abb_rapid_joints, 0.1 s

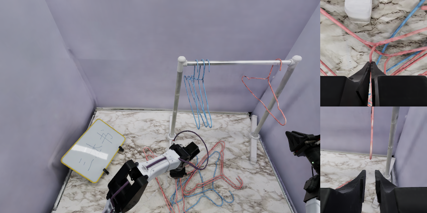R joints -42 59 59 4 -45 -1, 325 -431 385, 100 6 5, 6 -100 7, 18. L joints -49 125 99 -56 -11 -51, 287 -16 38, 23 3 -97, 4 -100 -2, 3. Camera -47 62 896, 69 1 -72, 3 -100 1
T_ROB_R: MoveAbsJ [-41.9,59.1,58.9,4.2,-45.4,-1.2], vmax, fine, tool0;
T_ROB_R: g_MoveTo 18.1;
T_ROB_L: MoveAbsJ [-49.0,124.8,99.4,-56.5,-11.1,-50.9], vmax, fine, tool0;
T_ROB_L: g_MoveTo 3.5;

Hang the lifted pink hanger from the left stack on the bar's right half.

T_ROB_R: MoveAbsJ [-46.6,57.8,58.2,2.1,-58.6,-7.4], vmax, fine, tool0;
T_ROB_R: g_MoveTo 57.9;
T_ROB_L: MoveAbsJ [-48.6,117.7,100.6,-62.0,-11.1,-43.0], vmax, fine, tool0;
T_ROB_L: g_MoveTo 0.0;
